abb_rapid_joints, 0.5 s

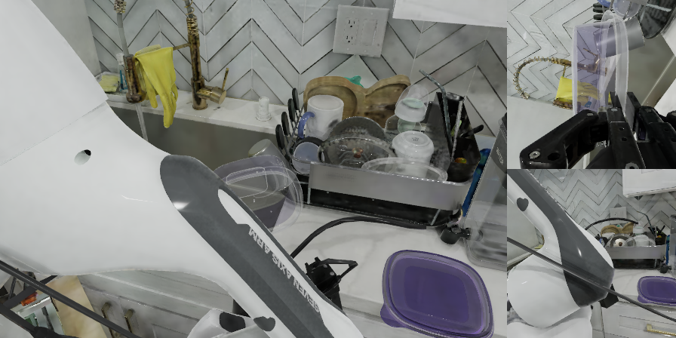R joints -44 3 -13 -148 69 80 103, 376 -105 119, 57 82 -5, 16 -17 -97, 12. Camera 119 -439 569, 48 64 -60, 80 -60 0
MoveAbsJ [-44.4,2.8,-13.0,-148.0,69.5,80.3,102.7], vmax, fine, tool0;
g_MoveTo 11.8;

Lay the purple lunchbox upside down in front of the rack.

MoveAbsJ [-44.2,15.9,-12.7,-137.0,76.2,82.7,111.3], vmax, fine, tool0;
g_MoveTo 0.2;
